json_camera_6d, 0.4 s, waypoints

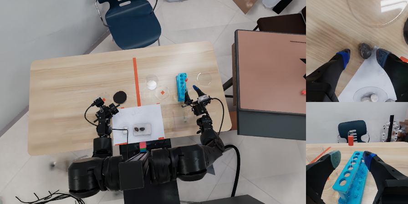R 200 -78 923, -35 -92 16, 92 -31 22, 41. L -262 65 1015, -15 4 99, 81 -57 15, 46. Camera 1015, 0 -23 -97
{"right": {"position": [0.200, -0.078, 0.923], "rotation": [0.154, -0.221, -0.963, 0.925, -0.311, 0.219], "gripper": 0.041}, "left": {"position": [-0.262, 0.065, 1.015], "rotation": [-0.572, -0.819, -0.054, 0.806, -0.573, 0.150], "gripper": 0.046}}

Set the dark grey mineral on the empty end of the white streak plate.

{"right": {"position": [0.200, -0.078, 0.923], "rotation": [0.154, -0.220, -0.963, 0.925, -0.312, 0.219], "gripper": 0.042}, "left": {"position": [-0.263, 0.063, 1.015], "rotation": [-0.571, -0.819, -0.059, 0.807, -0.573, 0.141], "gripper": 0.041}}
